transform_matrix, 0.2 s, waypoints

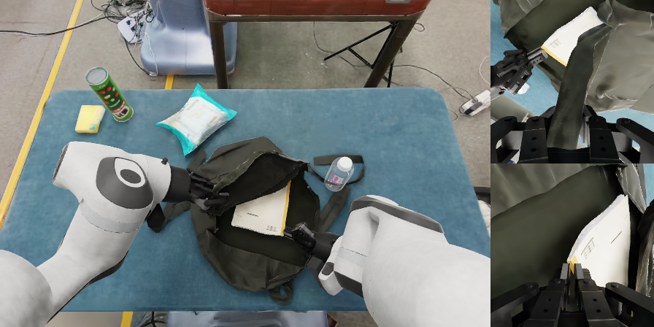R 347 -129 64, 43 62 -66, 51 44 74, 5. L 415 46 213, 4 -71 -70, 80 44 -40, 12. Camera 207 -12 867, 40 0 -92, -3 -100 -1
right matrix: -0.749 0.505 0.429 0.347 0.652 0.444 0.615 -0.129 0.121 0.740 -0.662 0.064; gripper: 0.005
left matrix: -0.595 0.803 0.041 0.415 0.545 0.440 -0.713 0.046 -0.591 -0.402 -0.700 0.213; gripper: 0.012

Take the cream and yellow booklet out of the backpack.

right matrix: -0.739 0.515 0.434 0.340 0.663 0.441 0.605 -0.128 0.120 0.735 -0.668 0.066; gripper: 0.000
left matrix: -0.606 0.795 0.022 0.422 0.539 0.431 -0.724 0.044 -0.586 -0.426 -0.689 0.209; gripper: 0.000
